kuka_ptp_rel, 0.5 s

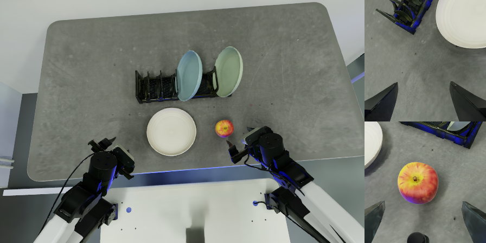R joints 27 44 20 -18 -1 -1, 230 -185 93, 63 35 -70, 47 -88 -2, 88. L joints -34 35 31 -41 -18 33, 211 229 151, 71 -11 -69, -63 -55 -56, 60. Camera 65 22 853, 30 -1 -96, -6 -100 -1

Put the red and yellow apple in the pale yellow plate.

R: PTP_REL {A1 0.98, A2 2.17, A3 1.21, A4 -0.54, A5 0.15, A6 -0.86}
L: PTP_REL {A1 5.90, A2 -1.87, A3 0.39, A4 0.11, A5 4.20, A6 2.98}
L: GRIP(60.2)
